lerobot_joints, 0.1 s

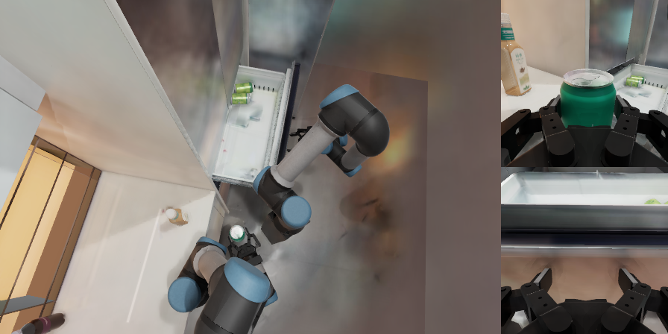R joints -265 -44 127 -132 -50 216, 320 -526 678, 59 56 -58, 69 -73 1, 85. L joints -333 -68 147 -90 -55 -174, 76 -21 850, 97 -15 -16, -15 -99 1, 61. Camera -15 -25 2083, 24 -17 -96, -58 -81 0
{"right_j1.pos": -264.8, "right_j2.pos": -44.4, "right_j3.pos": 127.3, "right_j4.pos": -132.3, "right_j5.pos": -49.9, "right_j6.pos": 216.3, "right_grip.pos": 100, "left_j1.pos": -333.1, "left_j2.pos": -68.0, "left_j3.pos": 147.2, "left_j4.pos": -90.4, "left_j5.pos": -54.8, "left_j6.pos": -174.1, "left_grip.pos": 71}

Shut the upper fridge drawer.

{"right_j1.pos": -259.2, "right_j2.pos": -43.5, "right_j3.pos": 130.2, "right_j4.pos": -139.4, "right_j5.pos": -46.3, "right_j6.pos": 222.1, "right_grip.pos": 100, "left_j1.pos": -333.1, "left_j2.pos": -68.0, "left_j3.pos": 147.2, "left_j4.pos": -90.4, "left_j5.pos": -54.8, "left_j6.pos": -174.1, "left_grip.pos": 24}
